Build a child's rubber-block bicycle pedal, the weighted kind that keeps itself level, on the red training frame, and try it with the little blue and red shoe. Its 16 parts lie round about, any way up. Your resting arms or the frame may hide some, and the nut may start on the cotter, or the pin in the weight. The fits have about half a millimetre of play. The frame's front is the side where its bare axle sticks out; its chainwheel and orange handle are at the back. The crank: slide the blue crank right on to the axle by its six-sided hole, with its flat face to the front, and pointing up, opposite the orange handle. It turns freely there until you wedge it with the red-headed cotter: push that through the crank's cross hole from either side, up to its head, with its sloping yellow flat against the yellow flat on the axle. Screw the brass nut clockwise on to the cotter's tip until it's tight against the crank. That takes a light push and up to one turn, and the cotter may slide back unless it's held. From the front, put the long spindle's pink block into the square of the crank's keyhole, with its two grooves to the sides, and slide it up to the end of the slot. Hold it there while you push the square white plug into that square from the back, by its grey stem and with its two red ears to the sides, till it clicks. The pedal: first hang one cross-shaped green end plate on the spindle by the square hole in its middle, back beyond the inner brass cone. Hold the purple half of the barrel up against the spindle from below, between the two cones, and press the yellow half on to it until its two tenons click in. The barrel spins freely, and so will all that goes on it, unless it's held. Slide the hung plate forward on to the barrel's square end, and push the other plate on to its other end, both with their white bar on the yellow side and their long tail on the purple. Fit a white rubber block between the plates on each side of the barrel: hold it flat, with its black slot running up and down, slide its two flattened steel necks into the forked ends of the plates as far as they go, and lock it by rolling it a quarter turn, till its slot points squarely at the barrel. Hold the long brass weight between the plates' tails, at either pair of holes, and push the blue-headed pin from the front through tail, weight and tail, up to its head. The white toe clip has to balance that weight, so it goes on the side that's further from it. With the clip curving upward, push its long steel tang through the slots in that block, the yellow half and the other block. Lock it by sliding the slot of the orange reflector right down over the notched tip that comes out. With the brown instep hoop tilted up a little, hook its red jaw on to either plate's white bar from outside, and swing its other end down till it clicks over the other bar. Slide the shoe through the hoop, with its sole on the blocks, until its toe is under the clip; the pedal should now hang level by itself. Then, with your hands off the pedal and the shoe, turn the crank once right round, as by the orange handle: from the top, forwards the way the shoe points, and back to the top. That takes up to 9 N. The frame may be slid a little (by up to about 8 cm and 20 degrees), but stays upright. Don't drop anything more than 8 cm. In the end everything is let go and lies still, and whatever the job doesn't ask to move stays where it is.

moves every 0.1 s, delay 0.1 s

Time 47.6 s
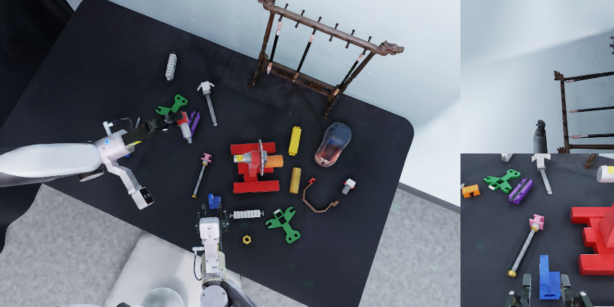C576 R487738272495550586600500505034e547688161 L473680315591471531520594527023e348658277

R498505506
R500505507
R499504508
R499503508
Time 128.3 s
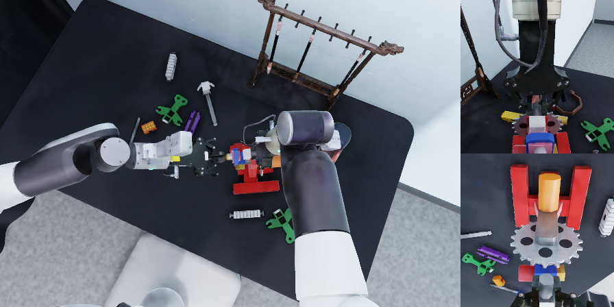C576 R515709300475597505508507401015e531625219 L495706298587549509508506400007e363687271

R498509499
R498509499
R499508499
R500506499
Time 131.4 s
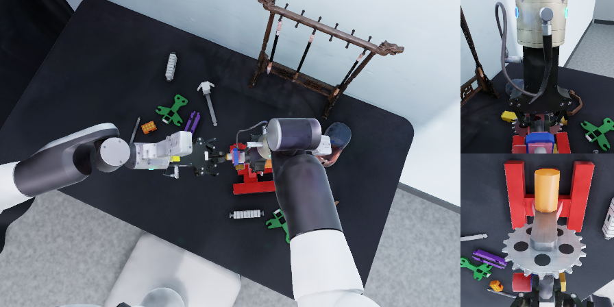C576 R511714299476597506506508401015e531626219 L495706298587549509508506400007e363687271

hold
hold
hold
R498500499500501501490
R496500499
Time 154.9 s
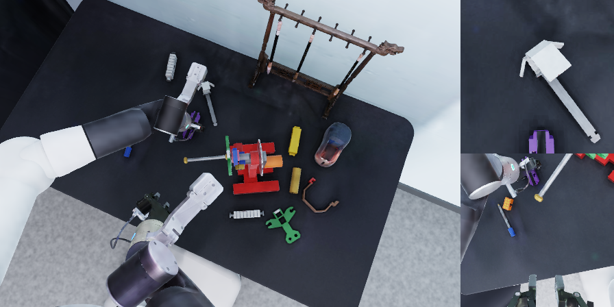C576 R462686269491588547563542435021e517585192 L468758335508597525594501465050e396673284

L500502498
L500502499
hold
hold
hold
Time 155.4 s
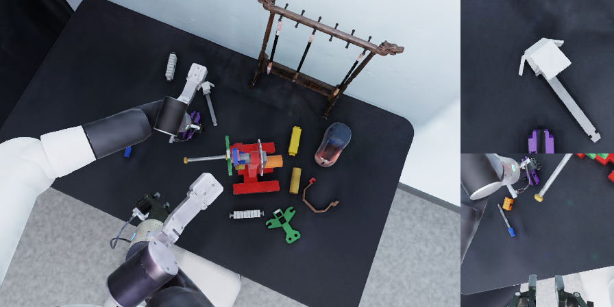C576 R462686269491588547563542435021e517585192 L468758335508597524594501465050e396673284

hold
L500500500500500501460
L500500500500500501460
L500499500500500500460
L500499501500500500472
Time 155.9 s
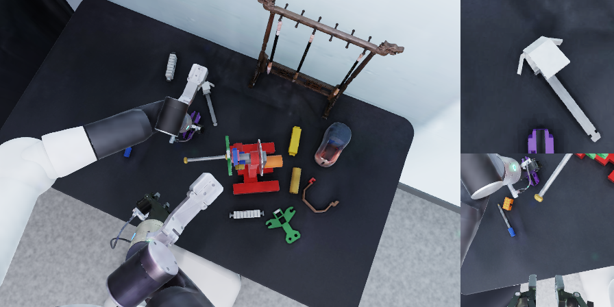C576 R462686269491588547563542435021e517585192 L469758335508597524594501465028e397673284

L500499501500500500472
L500499501500500500472
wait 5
L500493500
L500487500
L497482499500503500490
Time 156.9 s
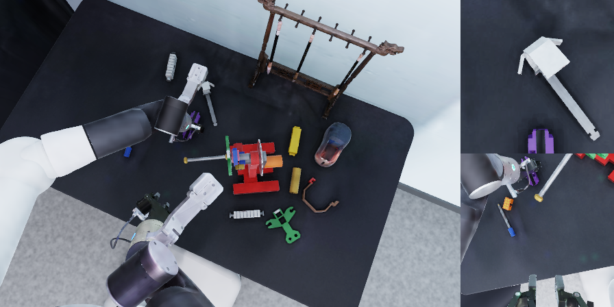C576 R462686269491588547563542435021e517585192 L468757335508597524594501465028e396673284

L494482496500506500490
L490489492501510500490
L488496489501514500490
L487500485500517500490
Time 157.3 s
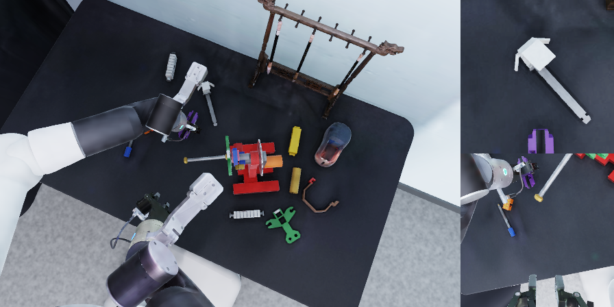C576 R462686269491588547563542435021e517585192 L466751332511597523589501454028e390671286

L487501483500518500490
L490499482500519500490
L492497481499519500490
L496496480499518500490
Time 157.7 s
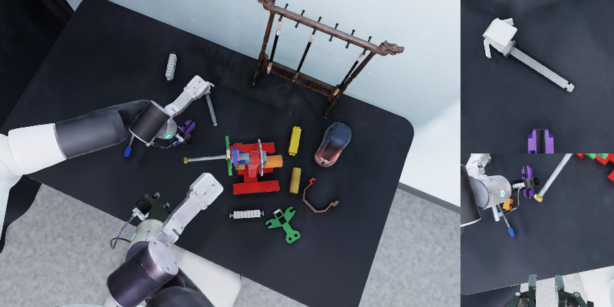C576 R462686269491588547563542435021e517585192 L463751325517597519573501432028e381669286

L498496481500517499490
L500504484500512499490
L499510489500507500490e498491503
L499511492499505500490e501490504
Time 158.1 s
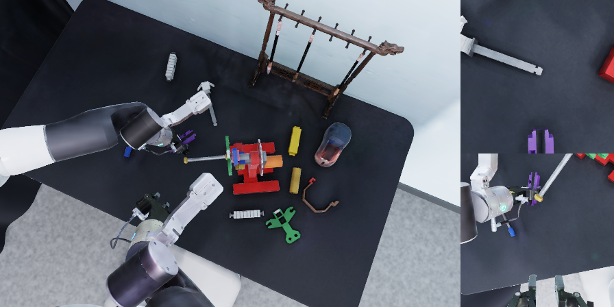C576 R462686269491588547563542435021e517585192 L463751319522596515558499418028e377667286

L498508499
L499508502
L499509500
L500510497
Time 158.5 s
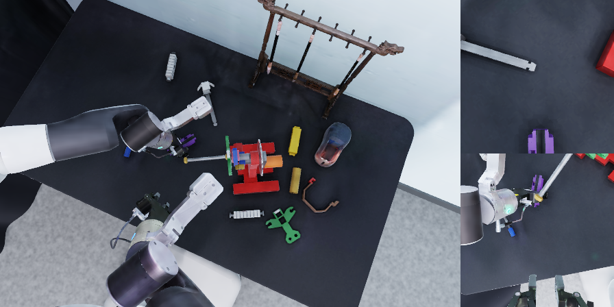C576 R462686269491588547563542435021e517585192 L462754318522596514555499417028e377665287

L500509498e504494503
L500508498e505493503
L499505502
L500503501
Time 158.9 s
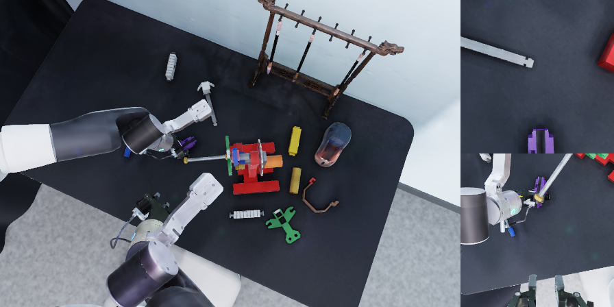C576 R462686269491588547563542435021e517585192 L462757317522597514555499417028e379664287

hold
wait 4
L500501499500500500514
L500501500500500500513
L500500500500500500511
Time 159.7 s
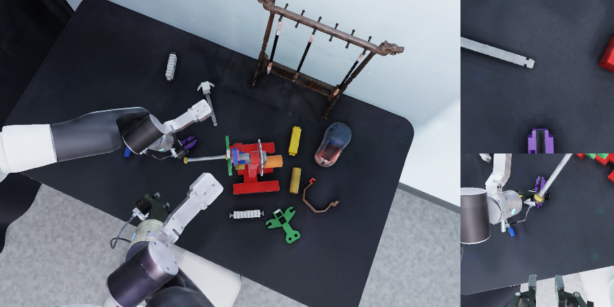C576 R462686269491588547563542435021e517585192 L462758317522597514555499417033e379664287

hold
hold
hold
hold
R512499506500504502528 L498494499
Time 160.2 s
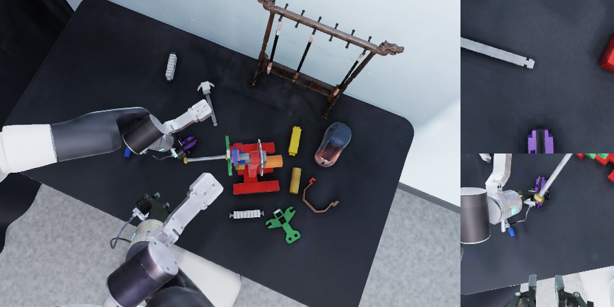C576 R462686269491588547563542435021e518585192 L462758317522597514555499417039e379664287

R524499512500509505528 L497488498
R536499519499514507520 L496478500
R541500521498516508505 L495472500
R547503524498519509500 L495471500
